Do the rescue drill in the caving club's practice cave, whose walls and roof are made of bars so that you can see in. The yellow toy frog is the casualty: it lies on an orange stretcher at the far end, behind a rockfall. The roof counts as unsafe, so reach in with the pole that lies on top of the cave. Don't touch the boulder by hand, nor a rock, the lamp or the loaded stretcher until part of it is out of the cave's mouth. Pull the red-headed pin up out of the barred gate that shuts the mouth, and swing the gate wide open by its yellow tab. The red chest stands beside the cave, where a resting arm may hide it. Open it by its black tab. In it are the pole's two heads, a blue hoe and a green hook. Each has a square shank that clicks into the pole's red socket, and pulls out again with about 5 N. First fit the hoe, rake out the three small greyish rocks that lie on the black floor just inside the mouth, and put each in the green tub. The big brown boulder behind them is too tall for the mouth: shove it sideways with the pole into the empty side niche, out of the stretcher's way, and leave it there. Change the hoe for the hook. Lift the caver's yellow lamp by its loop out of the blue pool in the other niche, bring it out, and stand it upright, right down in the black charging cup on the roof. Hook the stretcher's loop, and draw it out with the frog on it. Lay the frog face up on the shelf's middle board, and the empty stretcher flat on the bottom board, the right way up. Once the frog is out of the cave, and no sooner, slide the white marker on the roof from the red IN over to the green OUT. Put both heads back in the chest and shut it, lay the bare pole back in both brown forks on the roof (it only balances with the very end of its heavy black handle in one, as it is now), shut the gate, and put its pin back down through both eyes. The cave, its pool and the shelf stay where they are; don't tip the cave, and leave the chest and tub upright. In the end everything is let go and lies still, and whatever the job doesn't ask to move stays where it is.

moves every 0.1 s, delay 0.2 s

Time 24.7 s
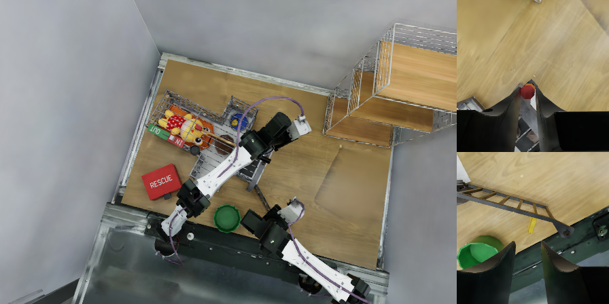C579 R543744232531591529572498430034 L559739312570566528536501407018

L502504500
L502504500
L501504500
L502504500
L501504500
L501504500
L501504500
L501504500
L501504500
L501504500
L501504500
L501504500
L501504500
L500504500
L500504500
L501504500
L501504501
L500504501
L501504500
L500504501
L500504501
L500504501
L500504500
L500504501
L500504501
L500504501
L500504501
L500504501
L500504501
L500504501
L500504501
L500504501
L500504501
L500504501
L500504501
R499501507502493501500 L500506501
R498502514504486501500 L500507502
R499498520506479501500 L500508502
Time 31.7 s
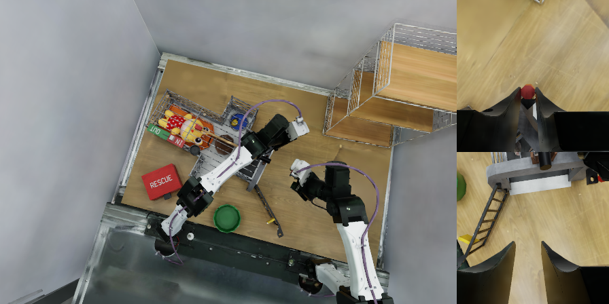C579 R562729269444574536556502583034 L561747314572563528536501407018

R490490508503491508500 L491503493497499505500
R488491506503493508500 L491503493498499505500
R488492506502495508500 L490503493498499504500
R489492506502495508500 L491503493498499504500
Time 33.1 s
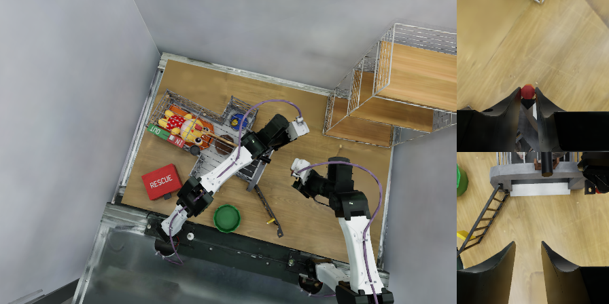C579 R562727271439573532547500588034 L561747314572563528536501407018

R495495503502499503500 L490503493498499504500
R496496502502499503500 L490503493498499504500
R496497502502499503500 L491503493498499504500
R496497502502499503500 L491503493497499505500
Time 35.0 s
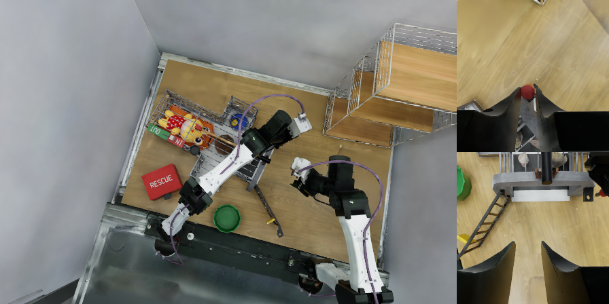C579 R560726272436570532545501589034 L560740314570566528537500407017

R498498501 L492502490
R498498501 L495497492
R498499500 L496496493501500500500
R498499500 L497496495501500499500
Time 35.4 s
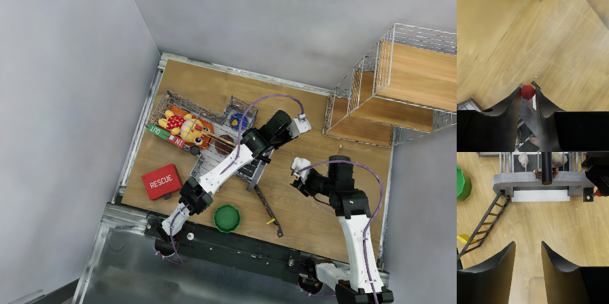C579 R560726272436570532545501589034 L559742313569567527537499407018

L497496494
L497496494
L497496494
L496496493
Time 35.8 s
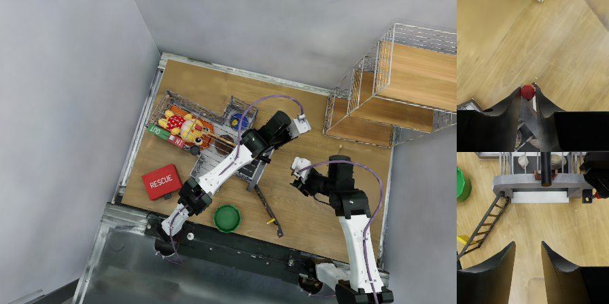C579 R560726272435569533545500589034 L559742314570566527537500407018

L495496493
L495496493
L495496493
L495496493
L495496493
L496496493
L496496494
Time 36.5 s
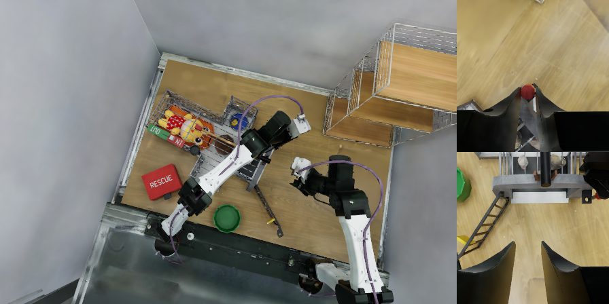C579 R560725272435569533545500589034 L559742314570566528537500407018

L497496495
L498497495
L498497495
L498496495
L498496496
L498496496
L498496496
L498496496
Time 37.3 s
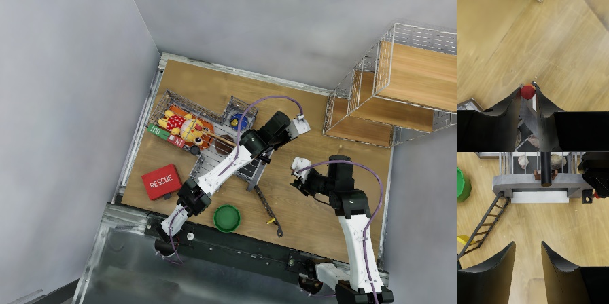C579 R560726272435569532545500589034 L559742313570566527537500407018

L498496496
L498496496
L498496496
L498496496
L498496496
L498496496
L498496496
L499497497
L500496499
L501496501
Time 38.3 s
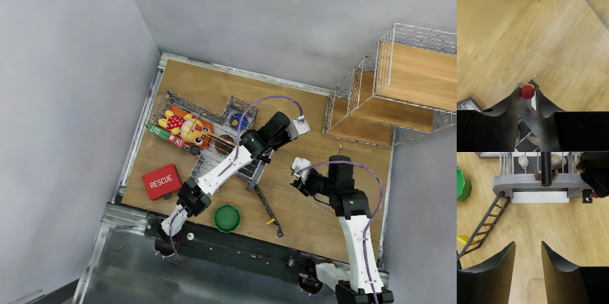C579 R560726272435569533545500589034 L558742312569567527537499407018

L501496502
L501495502
L501495502
L501495502
L501495502
L501495502
L501495502
L500495502
L501496502
L501497502
L502498502
L502500503
L502501503
L502503503
L502504503
L501506503
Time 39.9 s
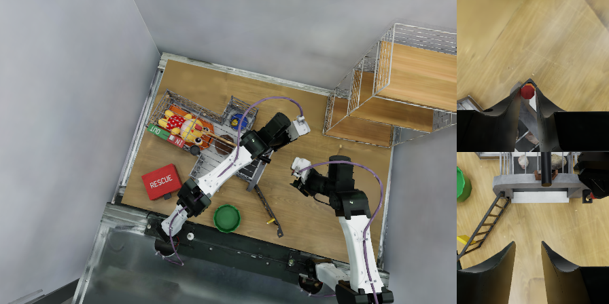C579 R560726272435569533545500589034 L558742311569567526536499407018

L501508503
L501510503
L500509503
L500510503
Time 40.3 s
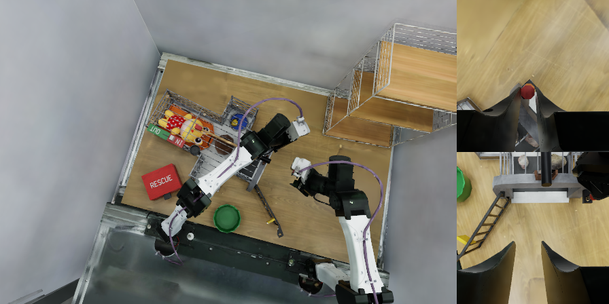C579 R560726272435569533545500589034 L559743311570567526536499407018

L499509504
L499509504
L500505503
L499502503
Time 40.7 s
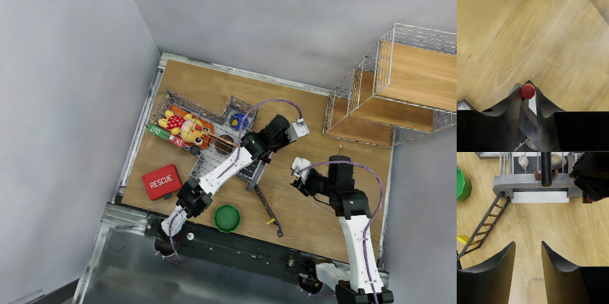C579 R560726272435569533545500589034 L559746311569567526536499407018

L499500503
L499499504
L499499504
L499499504
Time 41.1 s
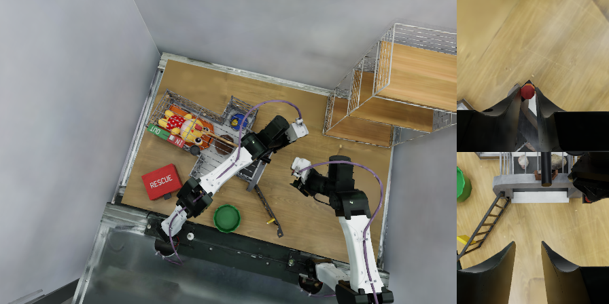C579 R560726272435569533545500589034 L559747311569567526536499407018

L499499503
L499499503
L500499503
L500499503
L499499503
L500499503
L499499503
L499499503
L499499503
L499499503
L499499503
L500499503
L500499503
L500499503
L500499503
L500499503
L500499503
L500499503
L500499502
L501499502501500499514
L501499501501500499513
L501499501501500499511
L502498500
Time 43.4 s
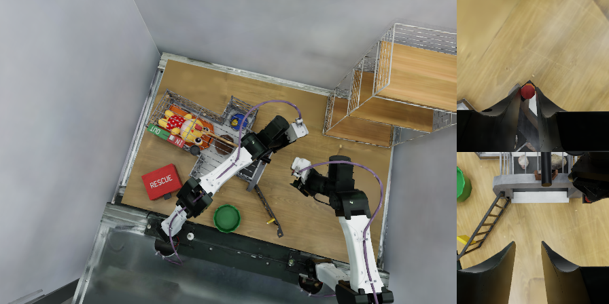C579 R560726272435569533545500589034 L559748311569567527537499407024

L502497501
L502496501
L502496501
L502497501
L502497501
L502497501
L496494497499501501500
